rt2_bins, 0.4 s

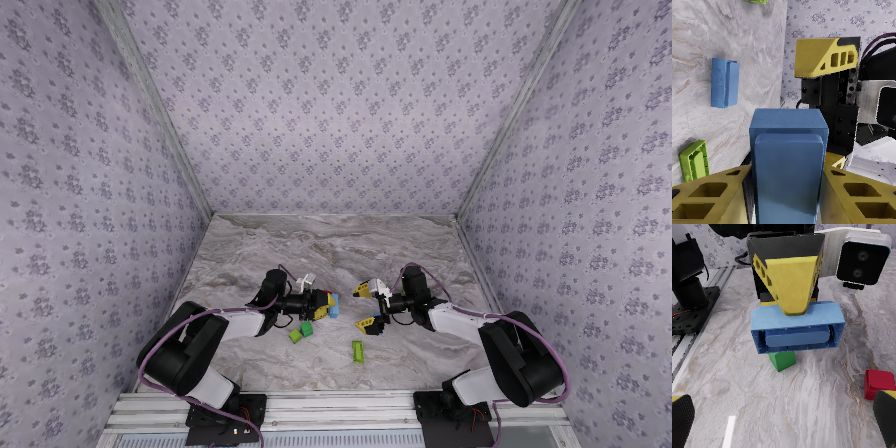R 227 -50 134, -2 97 -25, 99 -1 -11, 92. L 235 26 132, 3 -98 -21, 7 -21 98, 31. Camera -119 37 875, 68 -3 -73, -2 -100 3

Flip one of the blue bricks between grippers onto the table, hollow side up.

0 134 140 130 151 130 125 0 127 126 129 121 128 129 199
